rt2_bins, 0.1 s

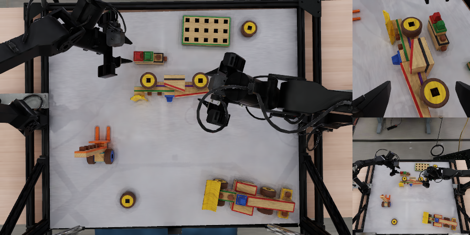R 83 -90 176, 21 64 -74, 96 -28 3, 65. L 203 132 96, -5 -62 -78, 100 1 -7, 52. Camera 0 -11 858, 0 0 -100, -1 -100 0

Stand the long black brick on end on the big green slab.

0 128 128 128 128 128 128 44 129 128 122 123 124 125 90
